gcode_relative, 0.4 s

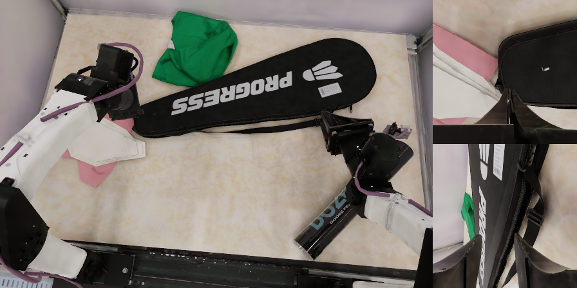R 427 -260 78, 89 10 -44, -40 -27 -88, 35. L 397 257 87, 38 11 -92, 26 -97 -1, 0. Camera 149 3 776, 25 3 -97, 10 -99 -1

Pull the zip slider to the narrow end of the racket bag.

T1 G91 G1 X0.5 Y-25.7 Z17.3 A-14.5 B0.2 C6.9 S35.9
